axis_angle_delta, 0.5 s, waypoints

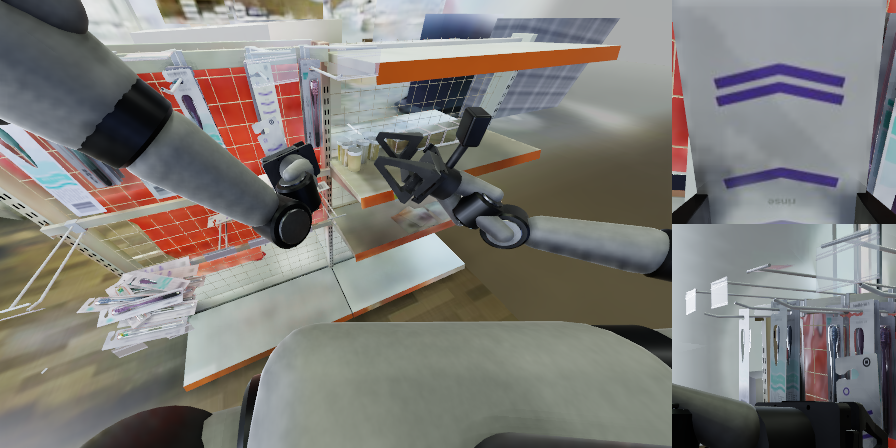R 378 -17 1070, 16 90 41, 99 -17 -1, 89. L 487 186 997, 84 50 -20, -53 83 -16, 46. Base. Camera 64 61 1222, 69 0 -72, -1 -100 0

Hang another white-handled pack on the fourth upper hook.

right position: -0.1 0.0 0.1; rotation: 0.33 -0.94 0.09 0.3
left position: -0.3 -1.8 5.6; rotation: 0.82 -0.29 -0.49 15.7; gripper: 4.2
base: 0.0 0.0 0.0
